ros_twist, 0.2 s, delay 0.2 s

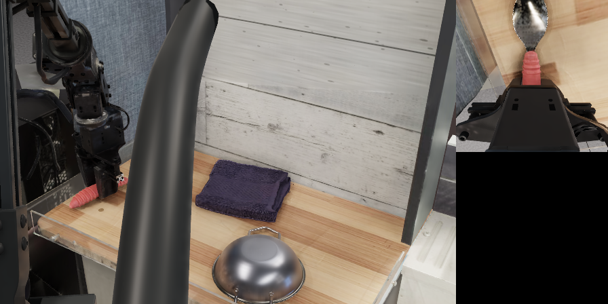R 285 215 18, 2 0 -100, -25 -97 0, 22. Camera -137 -254 409, 73 48 -49, 55 -84 0

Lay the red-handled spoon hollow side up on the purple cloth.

twist: {linear: {x: 0.009, y: -0.040, z: 0.058}, angular: {x: -0.01, y: 0.02, z: 0.39}}
gripper: {position: 0.000}
